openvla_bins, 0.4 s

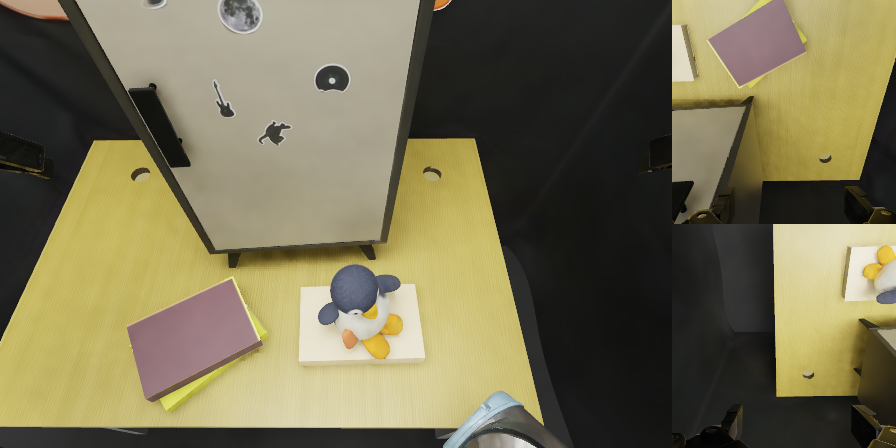R 386 -65 439, 1 6 100, -100 -2 1, 88. L -378 -64 459, 1 9 100, -100 0 1, 88. Camera 902, -1 -53 -85

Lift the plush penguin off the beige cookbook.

110 126 148 118 120 138 255 128 128 128 128 128 128 255
